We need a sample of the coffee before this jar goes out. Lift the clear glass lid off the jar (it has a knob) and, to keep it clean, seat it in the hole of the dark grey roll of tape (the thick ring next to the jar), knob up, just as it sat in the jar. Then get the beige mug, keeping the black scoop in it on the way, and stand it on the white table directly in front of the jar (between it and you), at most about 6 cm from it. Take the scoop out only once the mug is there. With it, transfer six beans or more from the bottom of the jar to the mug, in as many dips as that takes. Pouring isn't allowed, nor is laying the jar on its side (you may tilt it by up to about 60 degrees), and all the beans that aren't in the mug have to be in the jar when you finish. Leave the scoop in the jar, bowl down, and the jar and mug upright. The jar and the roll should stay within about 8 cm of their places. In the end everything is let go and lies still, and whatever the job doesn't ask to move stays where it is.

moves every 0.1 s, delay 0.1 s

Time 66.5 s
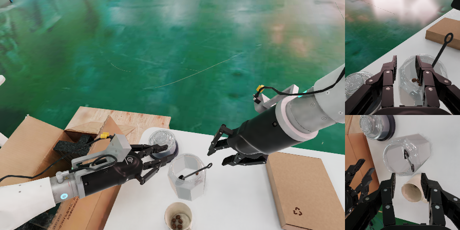C550 R517619314457587523578548461040e585531245 L483628326581535547549503413029e388568230

R504491498 L491490497
R501495500 L497493500
R499497500 L500494502
R499497500 L500494503
R500497500 L500494504
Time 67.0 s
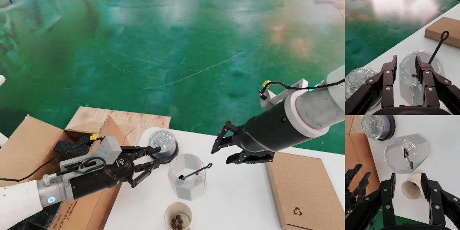C550 R519616313457587523578548461040e586529245 L480626324581536547550503413029e385565227

R499498500 L500494504
L500495503
L500497502
L500498501
hold
hold
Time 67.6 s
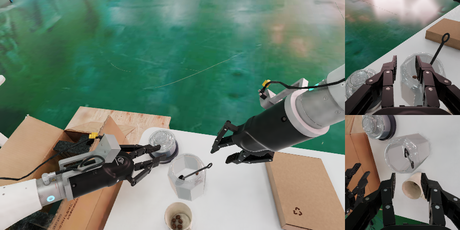C550 R518616313457587523578549461040e586529245 L480625324581535548550503413029e385565228

hold
hold
hold
hold
hold
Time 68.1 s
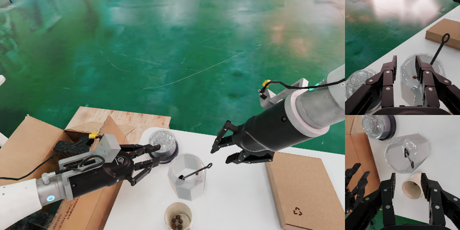C550 R518616313457587523578549461040e586529245 L480625324581535548550503413029e385565228

hold
hold
hold
hold
hold
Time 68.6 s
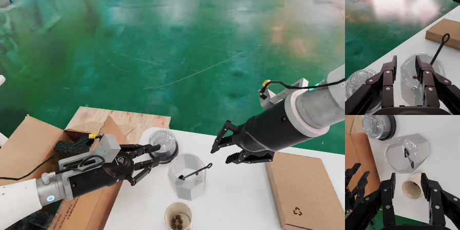C550 R518616313457587523578549461040e586529245 L480625324581535548550503413029e385565228

done
